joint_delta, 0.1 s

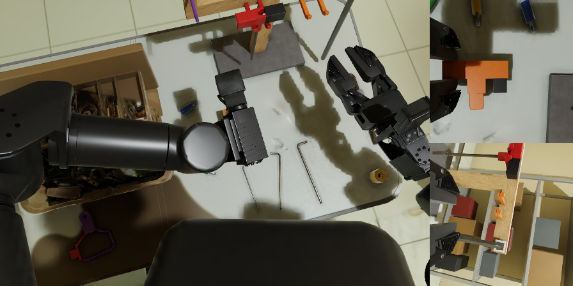R joints 43 -52 -5 -121 -31 -18 -13, 421 -313 159, 97 22 -6, 23 -96 15, 26. L joints -82 14 -115 -111 150 -20 69, 333 -72 11, 21 -5 -98, 4 -100 6, 26. Camera 156 24 780, 23 -5 -97, -23 -97 0

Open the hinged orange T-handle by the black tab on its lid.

R509499505525531460528499 L487521501493501548472474
